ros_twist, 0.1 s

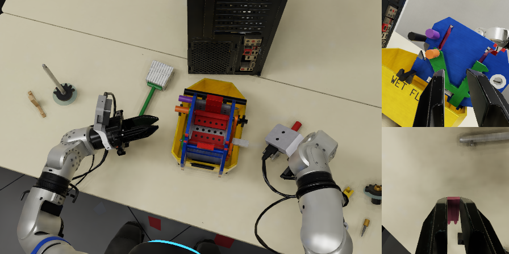R 337 -189 69, -3 2 -100, 91 -42 -4, 11. L 319 127 160, 45 -87 21, -81 -30 51, 22. Camera 81 -28 942, 31 10 -95, 30 -96 0

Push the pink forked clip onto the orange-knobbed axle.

right_twist: {linear: {x: -0.035, y: 0.061, z: 0.097}, angular: {x: 0.37, y: -0.07, z: 0.10}}
right_gripper: {position: 0.000}
left_twist: {linear: {x: -0.032, y: -0.020, z: 0.045}, angular: {x: -0.36, y: -0.22, z: -0.01}}
left_gripper: {position: 0.021}
